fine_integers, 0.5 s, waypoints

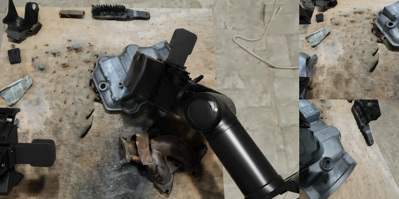R 505 83 93, 44 36 -82, 1 -92 -39, 60. L 260 343 153, 46 13 -88, -86 -19 -48, 88. Camera 183 -5 972, 27 7 -96, 26 -97 0
50509,8274,9313,-26715,1148,-6177,6048,26016,34311,15272,-21163,16869,-3978,8776

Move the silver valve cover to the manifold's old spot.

40825,18091,10046,-26129,-1836,-5608,1909,26029,34309,15290,-21176,16855,-3967,8812
